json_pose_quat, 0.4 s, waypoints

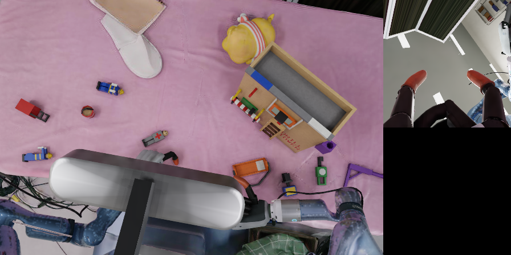R 270 -120 162, 53 75 40, -51 65 -56, 61, tips 29 91 128, 23 142 141, 4 69 73, -14 77 67, -32 79 67. L 274 37 21, -12 -65 -75, 99 -12 -6, 62, tips -16 83 130, -4 137 152, 7 71 81, 25 77 72, 45 80 77. Camera 228 -36 1111, 18 4 -98, 20 -98 0
{"right": {"position": [0.270, -0.120, 0.162], "rotation": [0.826, -0.396, 0.379, 0.128], "gripper": 0.061, "thumb": [0.029, 0.091, 0.128], "index": [0.023, 0.142, 0.141], "middle": [0.004, 0.069, 0.073], "ring": [-0.014, 0.077, 0.067], "little": [-0.032, 0.079, 0.067]}, "left": {"position": [0.274, 0.037, 0.021], "rotation": [0.213, 0.693, 0.629, -0.281], "gripper": 0.062, "thumb": [-0.016, 0.083, 0.130], "index": [-0.004, 0.137, 0.152], "middle": [0.007, 0.071, 0.081], "ring": [0.025, 0.077, 0.072], "little": [0.045, 0.080, 0.077]}}

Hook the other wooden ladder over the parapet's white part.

{"right": {"gripper": 0.067}, "left": {"position": [0.273, 0.040, 0.025], "rotation": [0.206, 0.698, 0.631, -0.269], "gripper": 0.069}}
